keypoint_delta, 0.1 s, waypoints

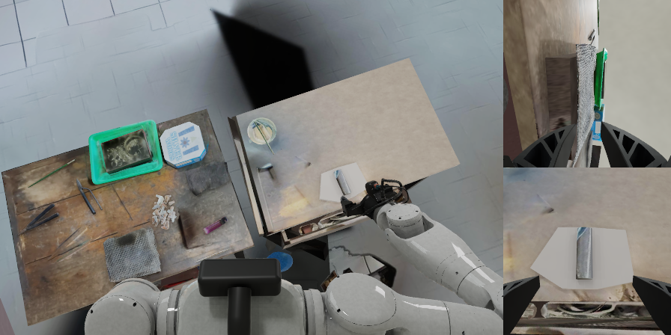R 318 1143 282, -21 81 55, 93 0 36, 88. L -349 1190 8, -22 22 95, -5 -98 22, 33. Camera 1246, -1 95 31, 100 1 0

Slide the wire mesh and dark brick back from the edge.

R501499500496501498504501501 L506465480493462516504569477
